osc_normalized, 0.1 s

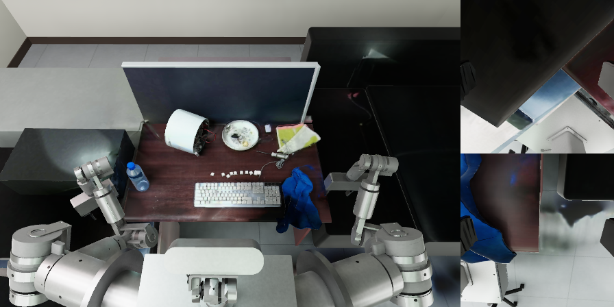R 422 -522 117, 3 2 -100, 0 -100 -2, 96. L 335 543 109, -8 6 -99, 65 -76 -10, 96. Camera -118 -30 1289, 54 0 -84, 0 -100 0

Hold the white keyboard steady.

[0.005, 0.023, 0.005, 0.001, -0.001, 0.014, -0.99, 0.000, -0.030, 0.000, -0.001, -0.001, -0.025, -1.00]
